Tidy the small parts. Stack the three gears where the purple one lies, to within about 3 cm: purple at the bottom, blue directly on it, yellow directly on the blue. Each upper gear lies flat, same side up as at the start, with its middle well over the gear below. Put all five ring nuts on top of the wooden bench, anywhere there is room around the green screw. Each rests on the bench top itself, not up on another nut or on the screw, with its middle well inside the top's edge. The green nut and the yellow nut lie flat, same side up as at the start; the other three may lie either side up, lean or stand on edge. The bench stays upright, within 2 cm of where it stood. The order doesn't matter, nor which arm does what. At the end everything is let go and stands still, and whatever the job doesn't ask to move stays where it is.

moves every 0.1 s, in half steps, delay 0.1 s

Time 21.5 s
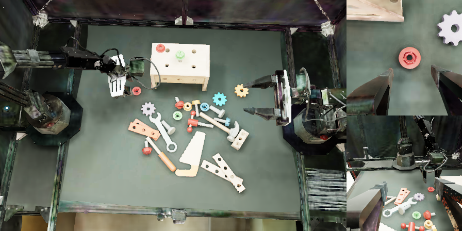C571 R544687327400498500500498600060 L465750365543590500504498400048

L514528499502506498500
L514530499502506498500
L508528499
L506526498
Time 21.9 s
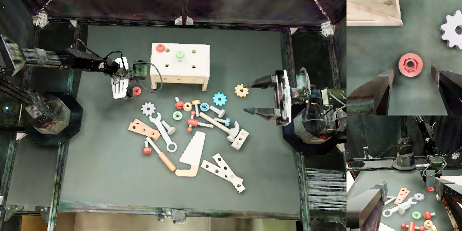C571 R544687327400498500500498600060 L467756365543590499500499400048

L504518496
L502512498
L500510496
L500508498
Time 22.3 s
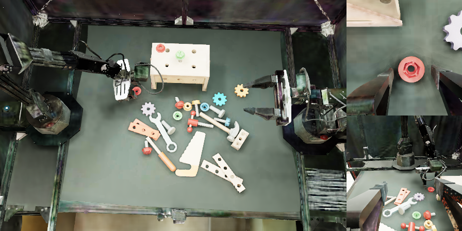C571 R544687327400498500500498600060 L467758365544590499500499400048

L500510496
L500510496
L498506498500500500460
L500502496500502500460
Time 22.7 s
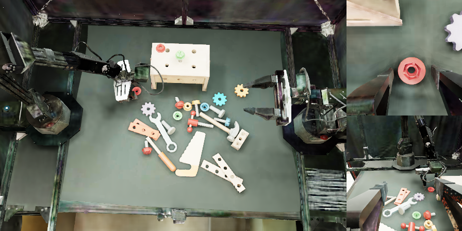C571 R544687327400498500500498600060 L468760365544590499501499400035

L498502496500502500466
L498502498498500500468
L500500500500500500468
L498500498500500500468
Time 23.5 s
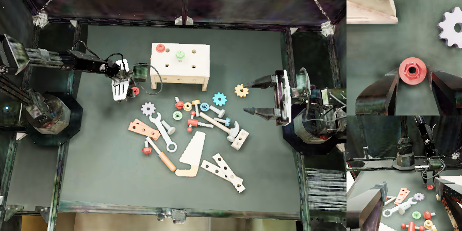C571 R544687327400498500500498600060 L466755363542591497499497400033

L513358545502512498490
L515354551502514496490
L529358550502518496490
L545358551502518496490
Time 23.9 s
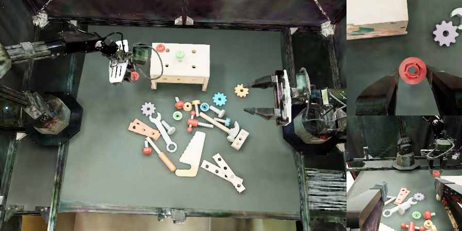C571 R544687327400498500500498600060 L468732369542591493490497401033

L577384545502518496490
L601408543502520498490
L619446540502518498490
L629470536502518496490
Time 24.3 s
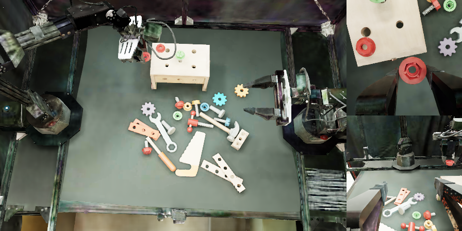C571 R544687327400498500500498600060 L482715378541590488479497402033

L598516532502510496490
L566546528502504496490
L533554520
L519550511502500494490
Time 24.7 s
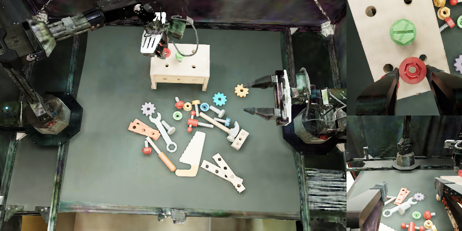C571 R544687327400498500500498600060 L497721383540590486473497404033

L506538504
L502530500
L502512498
hold
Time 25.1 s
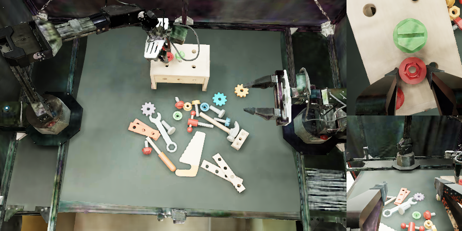C571 R544687327400498500500498600060 L498728384542590486473498404033

hold
L496502500
hold
hold
hold
L496502500
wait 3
L496502500
L496502500500500502517
L498500500500500500517
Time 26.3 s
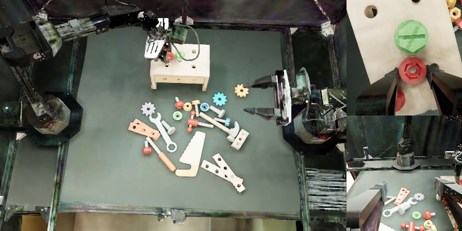C571 R544687327400498500500498600060 L499728384543589486473498404034

L496502498500500500514
hold
hold
L496498500
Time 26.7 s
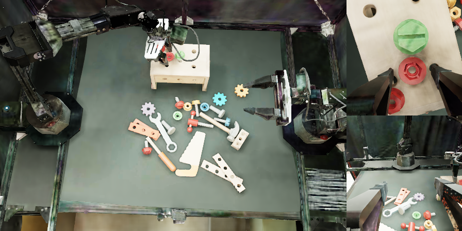C571 R544687327400498500500498600060 L499728384543589486473498404048

L496498500
L498466500
L498430502
L495402480502488498500
L492386462504474496500
L501414430506462496500
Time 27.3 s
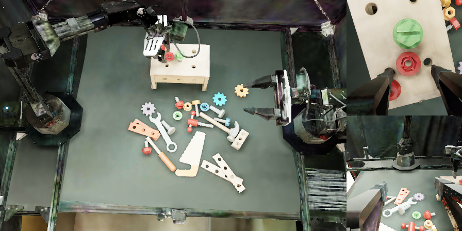C571 R544687327400498500500498600060 L497722382540591487478496403049

L510452407506454498500
L517488399506452500500
L522504402506450500500
L522514408504450500500
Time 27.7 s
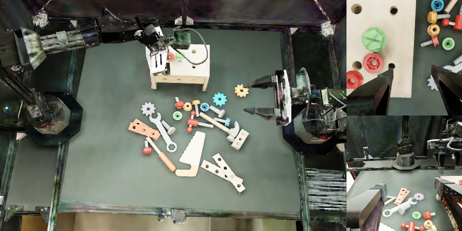C571 R544687327400498500500498600060 L499717367540592501509497400049

L522520414506450500500
L521538422504450500500
L517558427504450502500
L510580439504456502500
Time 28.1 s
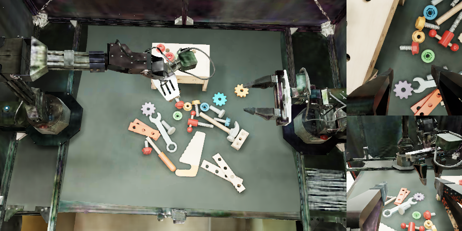C571 R544687327400498500500498600060 L503725350534593516547498412049

L507594447504462502500
L503594460502478500500
L502588468502494500500
L505562486
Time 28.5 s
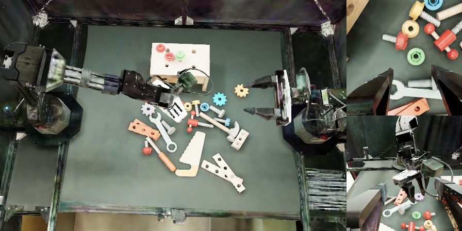C571 R544687327400498500500498600060 L504743341529593522561499421049

L504540500
L504516502
L504500504
L504492502
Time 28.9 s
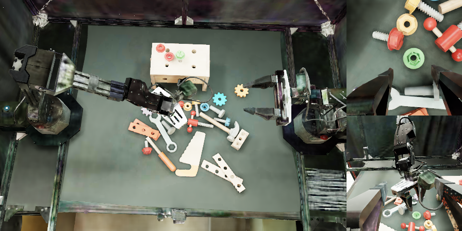C571 R544687327400498500500498600060 L504749340529593522561500420049

L502492504
L502490504
L502490504
L502492502
L500492502
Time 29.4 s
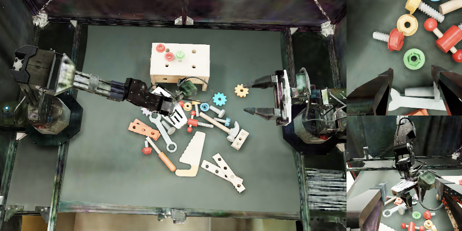C571 R544687327400498500500498600060 L504749340529593522561500421049

L502492500
L500492500
L502492502
L502492500
L502490502
L500492500
L502492502
L502492502
L502492502
L502492500
L502492500
L502492500
L502492502
L502492500
L502492502
L502492500
L502492502
L508506499
L514520495500504496500
L514534497500506496500
L508544499500506498500
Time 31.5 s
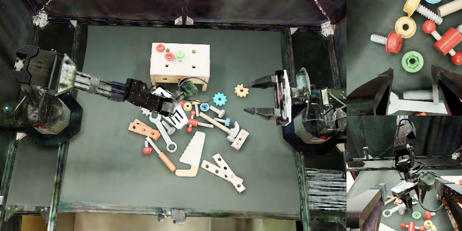C571 R544687327400498500500498600060 L506751340532592522560498420049

L504540502
L502534502
L500526504
L498524506
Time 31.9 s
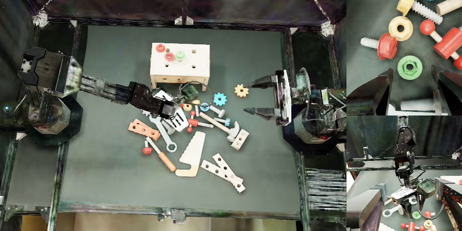C571 R544687327400498500500498600060 L507757340533592521558498418049

L498518506
L496518504
L498512504500498502460
L498508506500498502460
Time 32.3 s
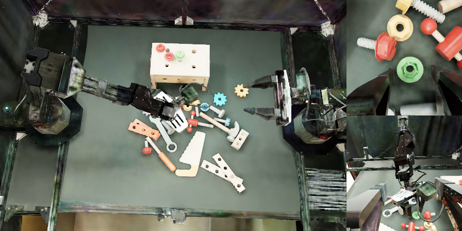C571 R544687327400498500500498600060 L507758340533592521558498418042

L498506504500500502466
L498506504500500502468
L498504504500498500468
L498506504500498502468
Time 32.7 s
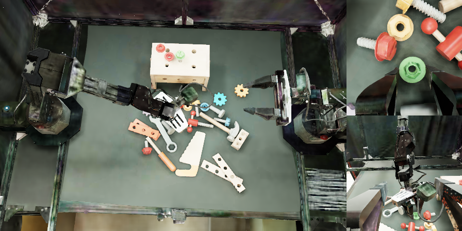C571 R544687327400498500500498600060 L507759340533592521558498419033

L496468504
L496432502
L488386499500506500490
L482356495500512496490
L471354518500516496490
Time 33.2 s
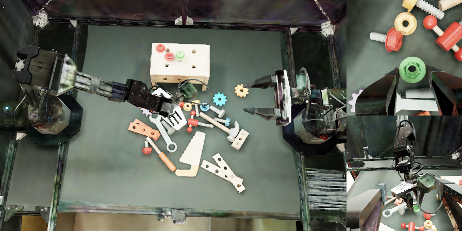C571 R544687327400498500500498600060 L503748340530593521557501418033

L463362541498518496490
L463386583498518496490
L461408615498516496490
L463434631498514498490
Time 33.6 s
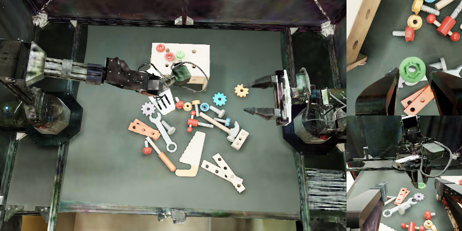C571 R544687327400498500500498600060 L495726350533593516542500409033

L463444637498512496490
L476468622498508496490
L489486607
L500518562
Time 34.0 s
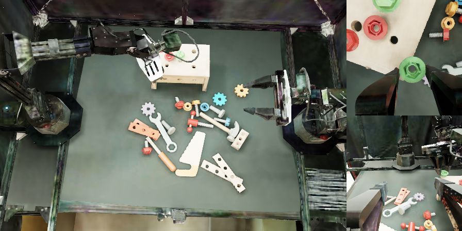C571 R544687327400498500500498600060 L490721370534593513536500407033

L506546530
L507552508
L504550502
L502530502
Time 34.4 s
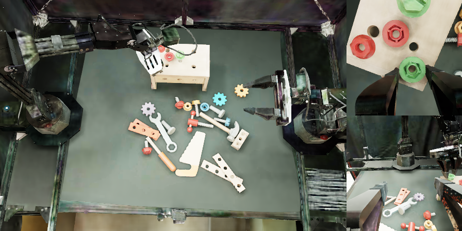C571 R544687327400498500500498600060 L490727376536593513537499407033

L502516502
L498516500
L498516500
L498516500
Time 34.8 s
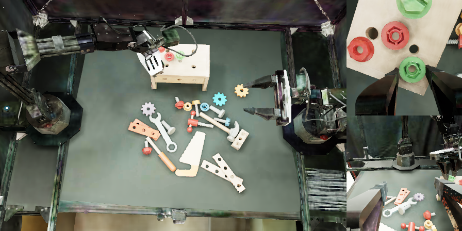C571 R544687327400498500500498600060 L491727376537592514537499407033

L498516500
L496516502
L496516500
L496518502
L496522500
L498520502
L496520502
L496520500498500504517
L496520500498500504517
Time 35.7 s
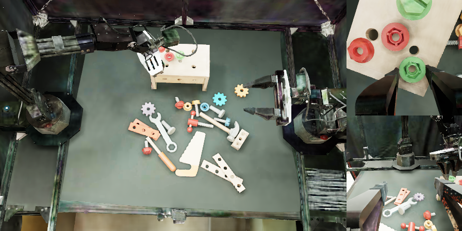C571 R544687327400498500500498600060 L491727376537592514537499407035

L496520500498500504514
L500512500
L500508502
L498510502
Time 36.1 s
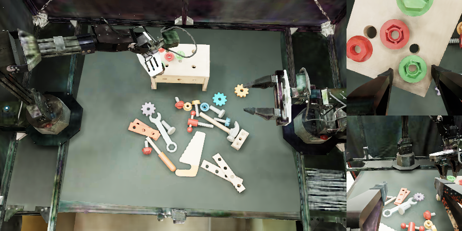C571 R544687327400498500500498600060 L490729376536592513537499407049

L498510500
L500476502502500502500
L502442504506500504500
L520428477511512507495
L541426447515524511495
L560464414515538515500
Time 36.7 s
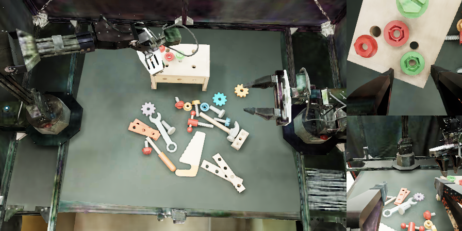C571 R544687327400498500500498600060 L491720373531594516531506405045

L570506401515544521500
L575538397511544519500
L577550399509542515500
L571576423505530508500
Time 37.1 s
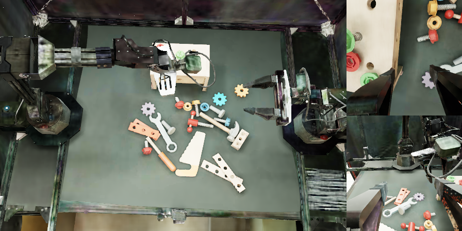C571 R544687327400498500500498600060 L501723357524596516508515401045

L566596443502520502500
L553598476500510498500
L540594499
L526570506500498498500
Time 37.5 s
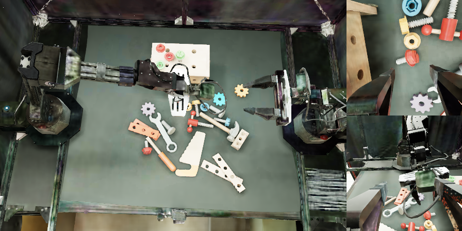C571 R544687327400498500500498600060 L512741348524596514495516401045

L513554507
L505528508
L503512508
L501504508
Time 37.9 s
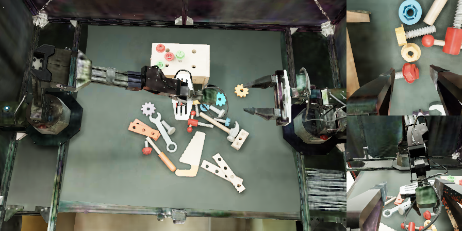C571 R544687327400498500500498600060 L514748348524596515495516401045

L501502508
L500504506
L500502506
L500502506
L500502506
L500502506
L500502506
L500502506
L500502506
L500502506
L500502506
L500500506
L500502506
L500502506
L500500506
L502500506
L502500506
L500502506
L500500506
L500502506
L500502506
L500500506
L500502506
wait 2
L504514502500500498500
L508528503500502498500
